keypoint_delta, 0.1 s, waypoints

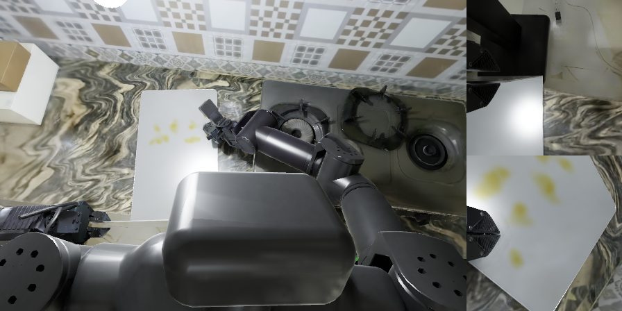R -106 936 388, -45 79 42, 69 1 73, 0. L -352 696 4, 5 100 -1, -1 1 100, 15. Camera 959, 0 96 28, 100 0 0

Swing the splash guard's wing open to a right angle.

R509510496505503499506503499 L500499497499500499499501508
